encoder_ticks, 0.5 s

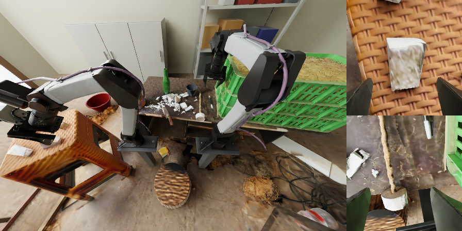R joints 9 82 85 -70 10 22, 288 -202 209, 40 -11 -91, -26 -97 1, 63. L joints 96 68 56 -29 -13 -11, -66 559 180, -30 71 -64, 92 39 0, 67. Camera -248 -1 547, 65 5 -76, 4 -100 -3
2145,2983,3015,1248,2159,2294,63,3138,2825,2686,1719,1899,1918,67

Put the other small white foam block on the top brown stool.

2145,2983,3015,1248,2159,2294,63,3094,2816,2854,1541,1923,1978,62
